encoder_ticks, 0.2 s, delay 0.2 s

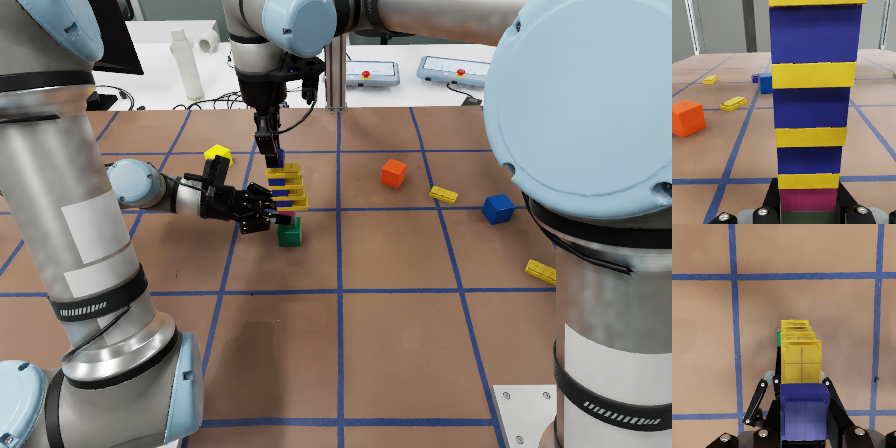R joints 126 -66 76 -101 -91 126, 460 121 233, -1 0 -100, -100 -1 1, 32. L joints -73 -115 -126 -74 22 139, 459 110 80, 1 -96 -26, -100 -1 -1, 32. Camera -138 6 668, 69 0 -72, -1 -100 -1
3483,1293,2914,904,1014,3482,32,1214,734,609,1208,2297,3624,32

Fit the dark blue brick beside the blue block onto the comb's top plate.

3485,1294,2911,904,1013,3485,0,1214,734,609,1208,2297,3624,0
